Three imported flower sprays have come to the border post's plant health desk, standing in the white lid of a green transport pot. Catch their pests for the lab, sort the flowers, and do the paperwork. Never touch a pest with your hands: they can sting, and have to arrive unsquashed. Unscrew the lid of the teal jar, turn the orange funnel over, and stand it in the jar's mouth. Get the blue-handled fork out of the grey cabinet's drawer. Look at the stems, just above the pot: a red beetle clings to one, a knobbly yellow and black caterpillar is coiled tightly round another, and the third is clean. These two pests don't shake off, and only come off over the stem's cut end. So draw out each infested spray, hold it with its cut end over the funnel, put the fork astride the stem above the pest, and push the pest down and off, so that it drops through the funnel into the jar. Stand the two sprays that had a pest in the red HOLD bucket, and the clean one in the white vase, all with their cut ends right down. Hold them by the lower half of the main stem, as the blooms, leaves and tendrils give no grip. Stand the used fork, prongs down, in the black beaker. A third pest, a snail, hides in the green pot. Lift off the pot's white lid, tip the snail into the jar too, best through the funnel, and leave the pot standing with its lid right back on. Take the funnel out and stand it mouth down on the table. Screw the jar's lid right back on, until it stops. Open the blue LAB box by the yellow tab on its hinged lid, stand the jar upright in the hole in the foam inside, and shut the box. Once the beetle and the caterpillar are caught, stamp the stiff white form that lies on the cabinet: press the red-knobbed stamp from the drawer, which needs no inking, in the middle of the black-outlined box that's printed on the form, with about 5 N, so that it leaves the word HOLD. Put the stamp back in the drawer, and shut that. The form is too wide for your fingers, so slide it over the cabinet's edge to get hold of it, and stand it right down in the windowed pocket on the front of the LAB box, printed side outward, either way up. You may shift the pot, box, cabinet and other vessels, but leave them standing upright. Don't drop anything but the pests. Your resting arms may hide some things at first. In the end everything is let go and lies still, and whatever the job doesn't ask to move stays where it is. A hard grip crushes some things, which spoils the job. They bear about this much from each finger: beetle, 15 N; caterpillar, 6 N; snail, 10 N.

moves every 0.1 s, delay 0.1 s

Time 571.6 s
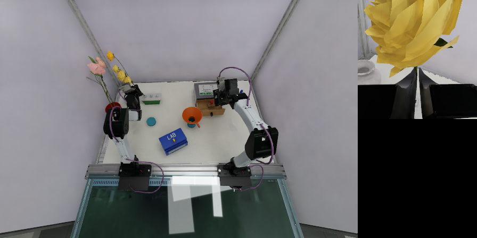C560 R561695395482572567403499475049 L421689430480482596593466513005

L499513497495499501496
L499495498497500502496
L498477502499501502497
L498467501499501503497
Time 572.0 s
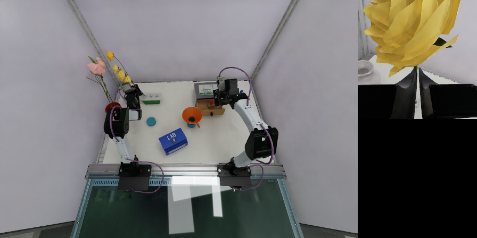C560 R561695395482572567403499475049 L421689431479482596593466514005

L498458500499501504497
L498450498501501504497
L498447497502501504497
L499447497502501504497
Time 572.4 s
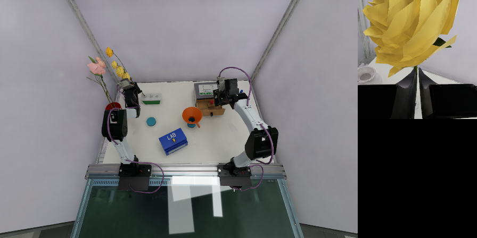C560 R561695395482572567403499475049 L420683432480486597594468515004

L500449496502501504497
L499451495501501504497
L499451494502501503497
L500447492502498502497
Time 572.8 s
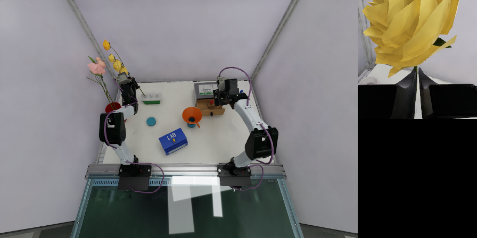C560 R561695395482572567403499475049 L420672432480486597594471515004

L501443490502495502497
L477451498500490504497
L451463506497484506497
L433465511495480508497
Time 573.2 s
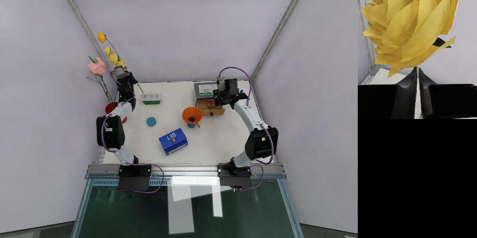C560 R561695395482572567403499475049 L419659432478485596594472517004

L423468513492476509497
L434473512491478509497
L449476509490482508497
L462487508490488507497
